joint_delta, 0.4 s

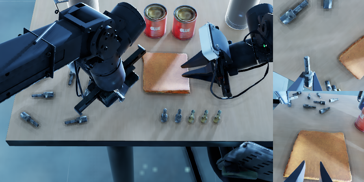R joints 4 140 103 -45 -65 -84, 458 -107 30, -5 91 -42, 100 6 1, 20. L joints -36 123 102 -59 -1 -80, 367 41 60, 13 -10 -99, 71 -69 16, 12. Camera -6 -11 698, 52 2 -86, 3 -100 0

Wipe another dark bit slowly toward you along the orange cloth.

R500500500500500501499 L524558526755539998488
